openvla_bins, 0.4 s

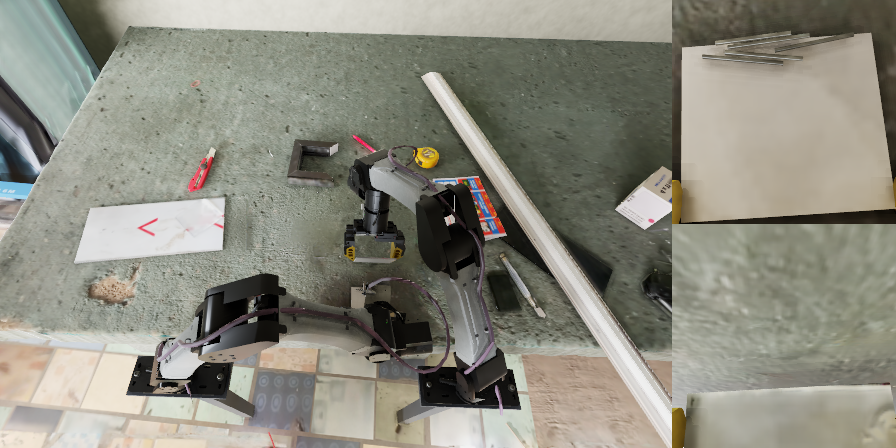R 91 81 893, -2 87 49, 100 3 0, 90. L 81 216 838, 3 -5 100, 100 9 -3, 90. Camera 835, 2 -53 -84

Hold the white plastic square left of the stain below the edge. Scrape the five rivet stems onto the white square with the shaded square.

128 127 128 129 128 128 204 128 128 128 128 128 128 204
